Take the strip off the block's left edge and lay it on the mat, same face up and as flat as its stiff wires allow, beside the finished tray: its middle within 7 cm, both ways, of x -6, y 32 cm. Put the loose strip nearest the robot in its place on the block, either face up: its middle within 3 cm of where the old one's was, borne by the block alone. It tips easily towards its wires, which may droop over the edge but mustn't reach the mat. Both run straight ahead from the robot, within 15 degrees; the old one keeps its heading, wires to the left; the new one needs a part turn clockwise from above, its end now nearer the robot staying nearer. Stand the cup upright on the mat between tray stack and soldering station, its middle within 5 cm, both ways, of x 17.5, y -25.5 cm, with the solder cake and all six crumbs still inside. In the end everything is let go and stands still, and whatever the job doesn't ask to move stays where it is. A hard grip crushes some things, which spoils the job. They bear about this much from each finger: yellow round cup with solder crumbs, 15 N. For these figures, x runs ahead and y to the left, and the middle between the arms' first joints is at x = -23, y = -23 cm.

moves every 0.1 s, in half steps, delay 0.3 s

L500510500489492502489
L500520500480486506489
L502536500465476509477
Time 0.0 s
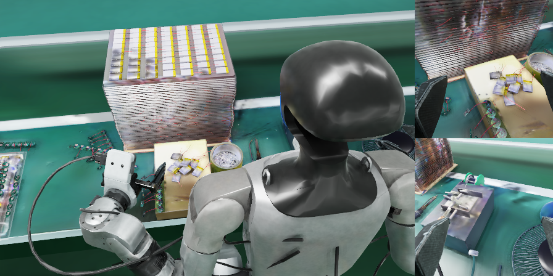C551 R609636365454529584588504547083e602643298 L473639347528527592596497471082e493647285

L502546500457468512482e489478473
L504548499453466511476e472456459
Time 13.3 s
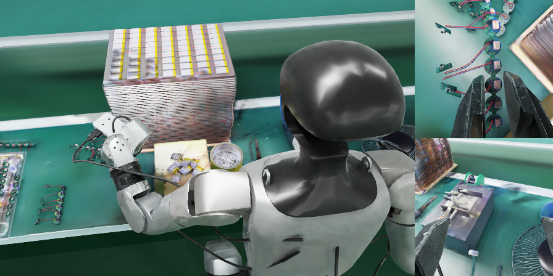C551 R609636365454529584588504547083e602643298 L449666369460586532560498580014e475641317

hold
hold
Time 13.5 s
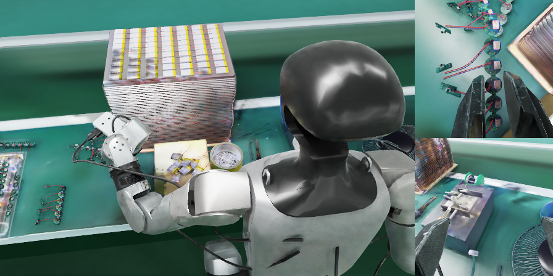C551 R609636365454529584588504547083e602643298 L449665369460586532559497580014e475641317

hold
hold
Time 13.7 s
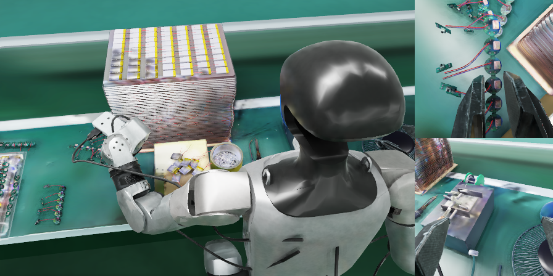C551 R609636365454529584588504547083e602643298 L449665369460586533559497580014e475641317

L517498485504514509500
L537496471511528517500
L570492449515552517500
L591486437516568513500e493474356
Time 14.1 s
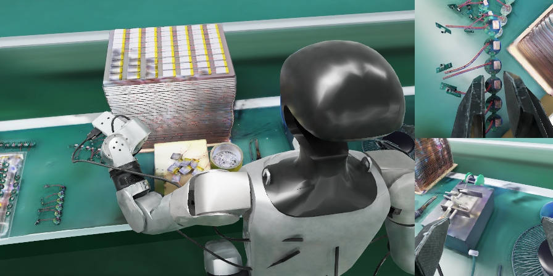C551 R609636365454529584588504547083e602643298 L449665368459585533560498580014e476642314

L608480432505576503500
L617478438497578493500
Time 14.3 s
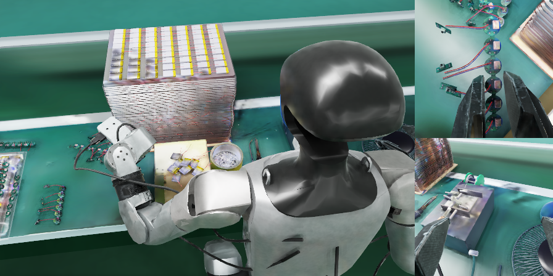C551 R609636365454529584588504547083e602643298 L454666363460582541570499571014e476641305

L601482445491568492500
L587488455494556489500
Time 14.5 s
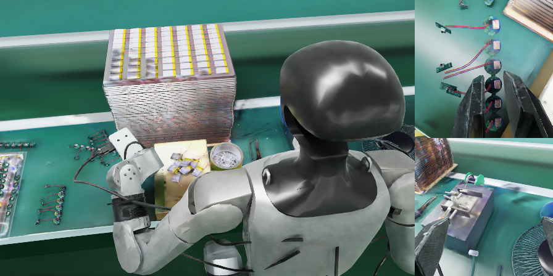C551 R609636365454529584588504547083e602643298 L462666354468581549585502553014e473634292

L551508470489538496500e495464485
L527530479482526498500e484468507
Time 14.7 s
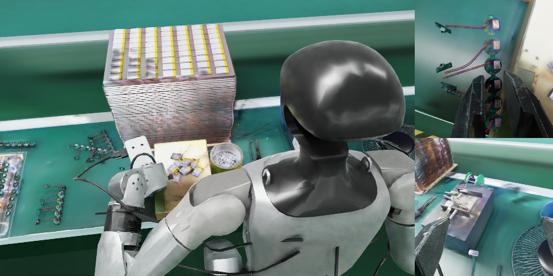C551 R609636365454529584588504547083e602643298 L472664348481584551595502532014e472626284

L506536491486512499500
L497532493490502498500
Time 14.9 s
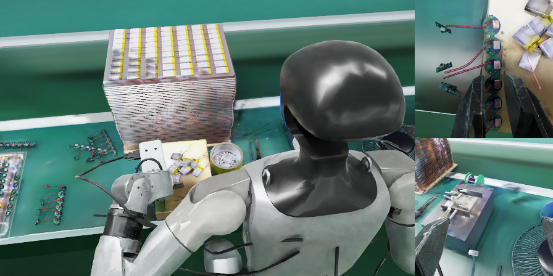C551 R609636365454529584588504547083e602643298 L479663345492585552599499517014e471622282

L491524494496496499500
L491522492
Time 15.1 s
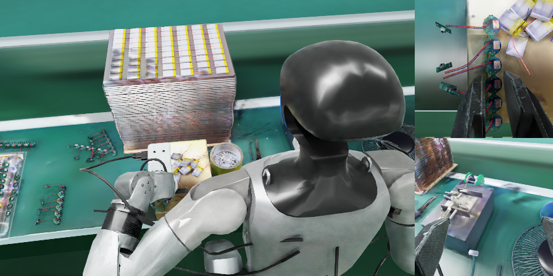C551 R609636365454529584588504547083e602643298 L481666345495588548599500510014e470621283

L489516494498496502514e501496494
L489510494498496502511e498490498
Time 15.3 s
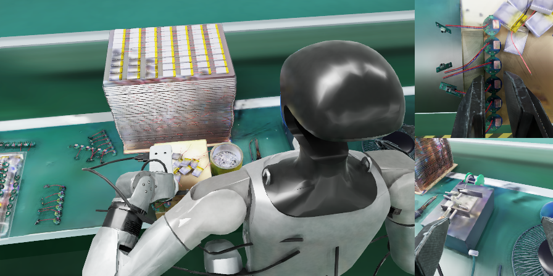C551 R609636365454529584588504547083e602643298 L481668345496588547600499510014e470621283

L489506496498496502506
L491506494
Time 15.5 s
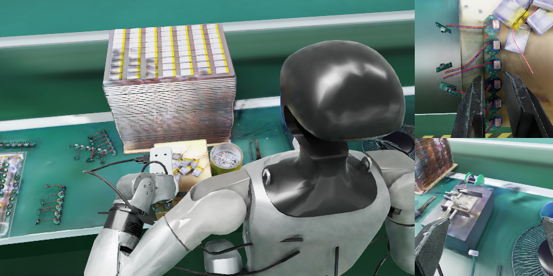C551 R609636365454529584588504547083e602643298 L481669345496588547600499510019e470621283

L491506494
L491506494
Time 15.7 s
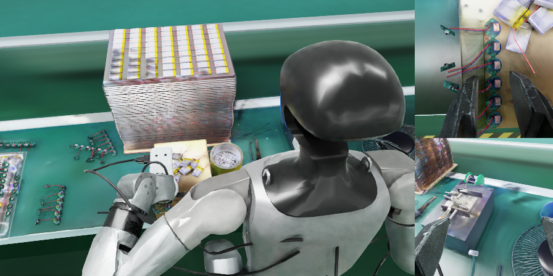C551 R609636365454529584588504547083e602643298 L481669345496588547600499510025e470621283

L493506494
L495504497
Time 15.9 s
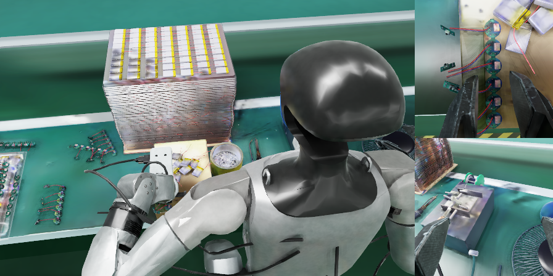C551 R609636365454529584588504547083e602643298 L481669345496588547600499510025e470620283

hold
hold
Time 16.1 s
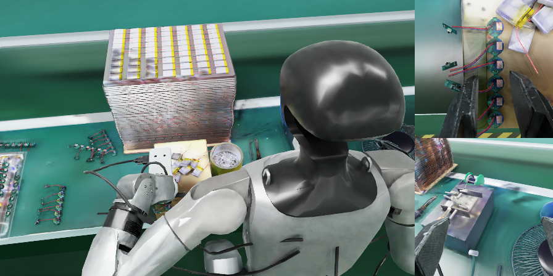C551 R609636365454529584588504547083e602643298 L480670344495588547599500511025e470620283

hold
hold
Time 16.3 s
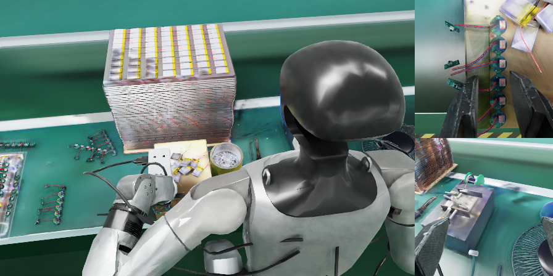C551 R609636365454529584588504547083e602643298 L480670344495588546599500511025e470621283

R478504506496496497500 L500480498
R459506512495492495500 L501462496
R413514525488486489500 L490438498508502500500
R381520535482480486500e518498520 L478426499516504499500
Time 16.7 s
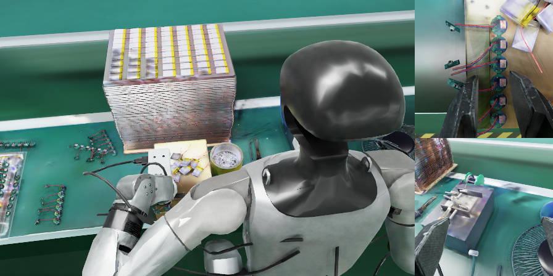C551 R608637365453529583588504548083e601643298 L479669344494589546599500512025e470619283

R355526540477476481500e576444505 L455418501528506502500e528488453
R343530537475472483500 L443416501536508503500e536506452
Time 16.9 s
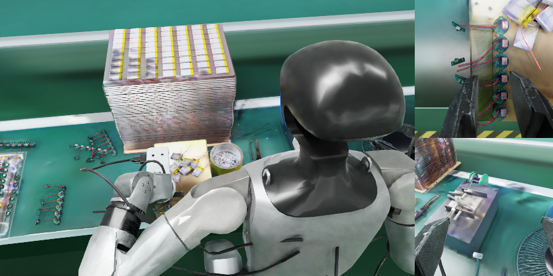C551 R602637367451533581586503551083e602643299 L479665343494588546599501512025e470617282

R326540523471468490500 L436428501533506509500
R326544513471472492500 L447444501525504509500
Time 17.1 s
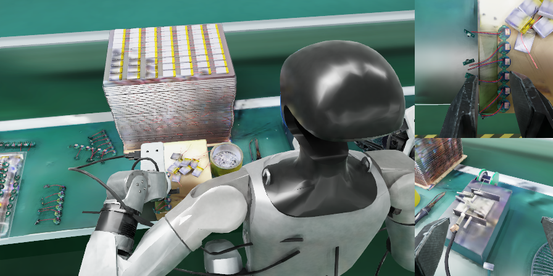C551 R592639372452541577584497554083e608639301 L477659343497585553599497510025e472616278

R335558497466492487482 L467470499513502507500
R346576483457510479482e440502672 L480486498505500505500
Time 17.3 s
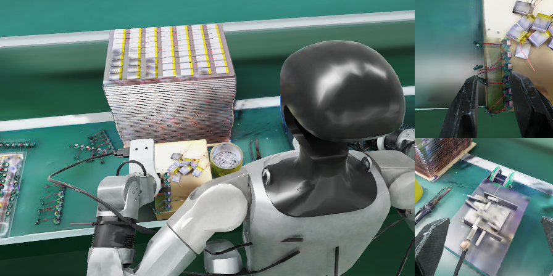C551 R578641376447549569578497562083e615634310 L472652343497578562600497508025e475617275

R356592466452520476473e408506642 L492494500e501488494
R361598463452526476481 L494496499e501484494
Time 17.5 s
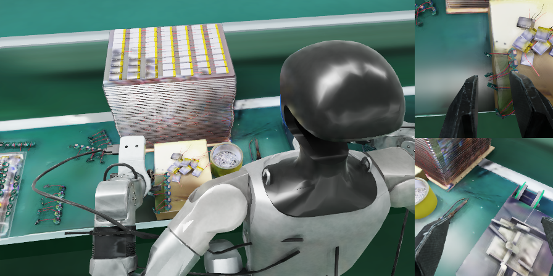C551 R562642379445552566576497565075e614635326 L469649343497575566600498506025e476618273

R379594463458524475478 L496496501
R399576477471524474486 L497496504
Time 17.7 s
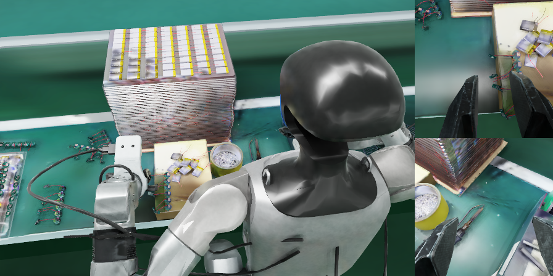C551 R548647379452561563579499562058e606636340 L468649343497575566600499506025e476618273

R433552490482518478488e423478546
R455536499491516486494
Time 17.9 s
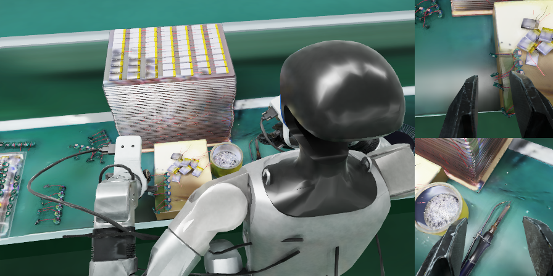C551 R535655374458572555582504556043e594638347 L468648343496575566600500506025e476617273

R476518499495510495500
R487502505
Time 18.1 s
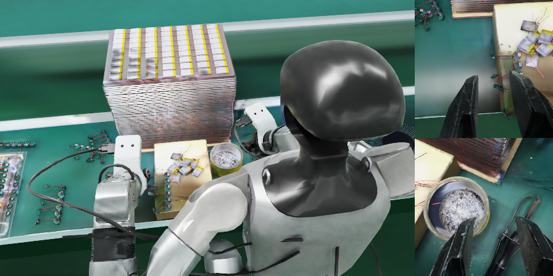C551 R528660373467579552585501552034e586638351 L468648343496575567600500506025e476617273

R494492509
R496490509
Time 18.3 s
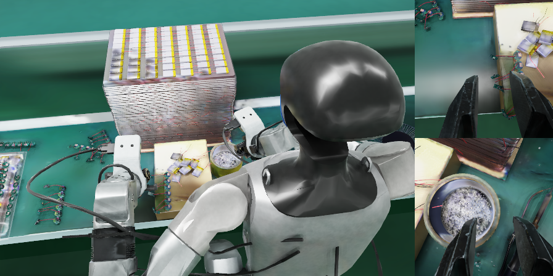C551 R525664372471582550587501549031e583637353 L468648343496575567600500506025e476617273

R494488509
R494488509
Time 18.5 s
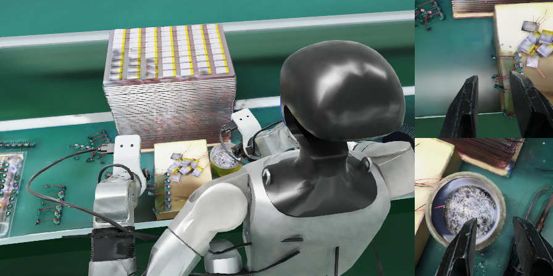C551 R526664372472582550588500548031e582637353 L468648343496575566600500506025e476617273

R496492507
R497496504
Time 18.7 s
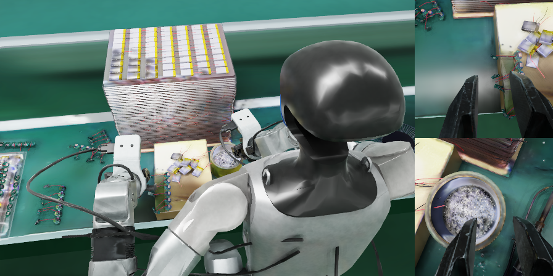C551 R525664372472582551588500548031e582636353 L468648343496575566600500506025e476616273

R498496502
hold
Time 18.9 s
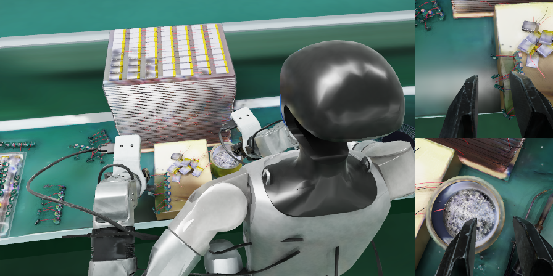C551 R525663373472581552588500548031e582636353 L468648343496575566600500506025e476616273

hold
hold
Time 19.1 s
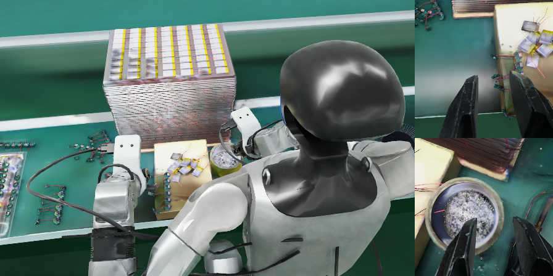C551 R525663373472581552588500548031e581636354 L468648343496575566600500506025e476616273

hold
R502512511495498497500
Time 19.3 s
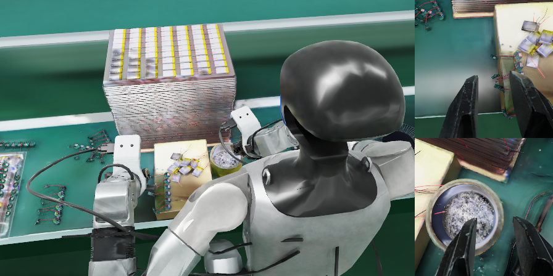C551 R525663373472580552588500548031e581636354 L468648343496575566600500506025e476616273

R503524523491498496500
R501540525491498496500
R499548522493502496500
R498544518496502497495
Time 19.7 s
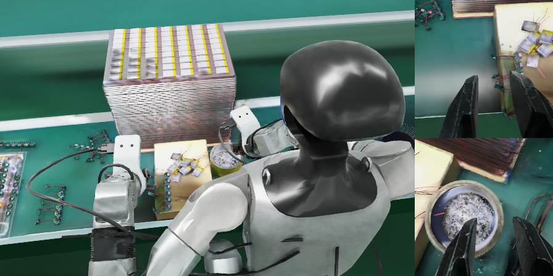C551 R525664375472581551587499549031e581635354 L468648343496575566600500506025e476616273

R498538512498500498495
R498530508500500500492
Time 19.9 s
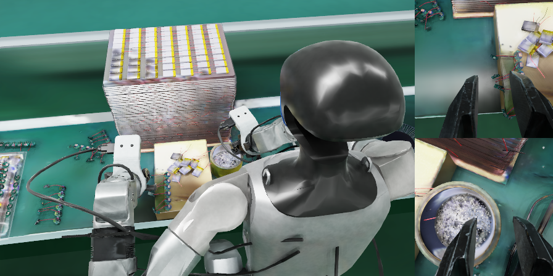C551 R525668377473583549588500548031e581635355 L468648343496575566600500506025e476616273

R497524505500500500495e493518484
R499514504500500500491e495516487
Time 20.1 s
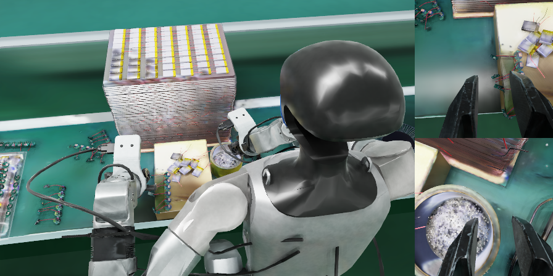C551 R525671378474584548588500548027e581635354 L468648343496575566600500506025e476616273

R501504504500500500491
R503500505500500498491
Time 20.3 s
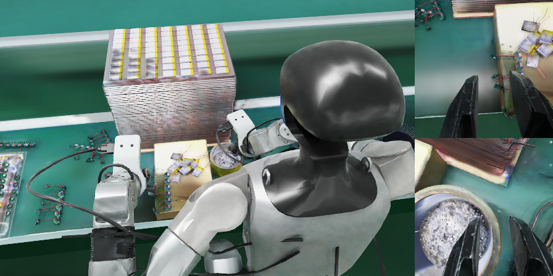C551 R524673378474584548588499548023e581636354 L468648343496575566600500506025e476616273

R504502503500502500493
R504502503
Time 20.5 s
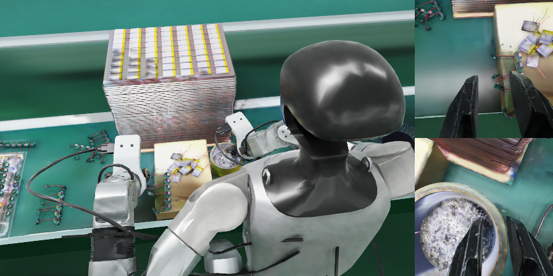C551 R524674378474584548587500549015e580637352 L468648343496575566600500506025e476616273

R504502503
R504502503
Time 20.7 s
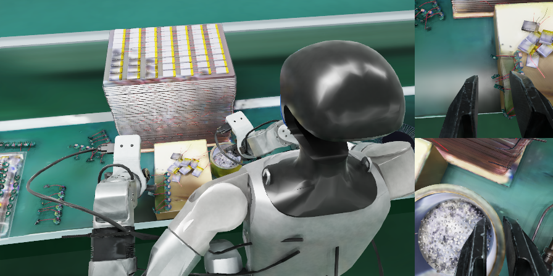C551 R524674378474584548587499549013e580637352 L468648343496575566600500506025e476616273

R502492500500500500506
R502482500
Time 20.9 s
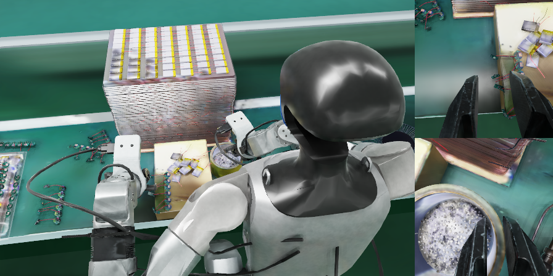C551 R524674378474584548587500549013e580637352 L468648343496575566600500506025e476616273

R504460499504500503500
R504440499507500506500
R499438496507498507500
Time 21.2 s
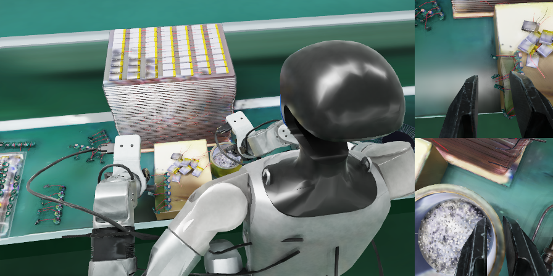C551 R524673378474584548587499549012e580637352 L468648343496575566600500506025e476616273

R495446493505498507500e495498503
R497468495e494502499
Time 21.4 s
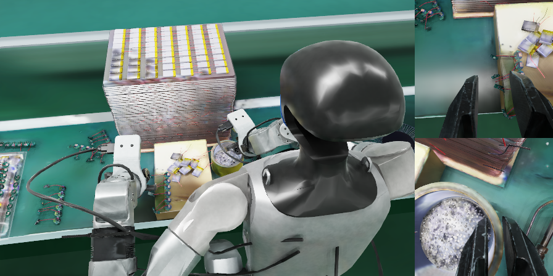C551 R526670379475583551588497547011e581637353 L468648343496575566600500506025e476616273

R496482497
R495492495
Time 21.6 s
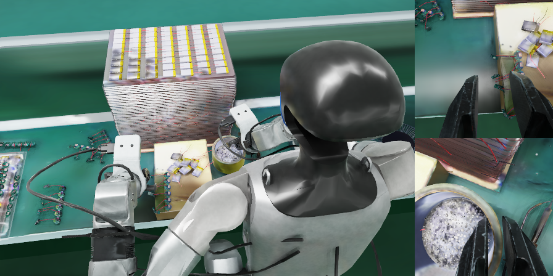C551 R526665379474581552588498548011e581636353 L468648343496575566600500506025e476616273

R493494494
R493494494
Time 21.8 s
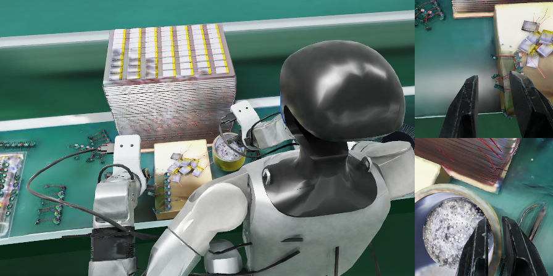C551 R526664379474581553588498547011e581636353 L468648343496575566600500506025e476616273

R495496495
R496496497
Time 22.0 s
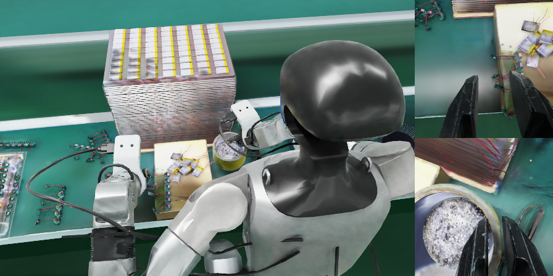C551 R526663379473581553588498547011e581636353 L468648343496575566600500506025e476616273

hold
hold
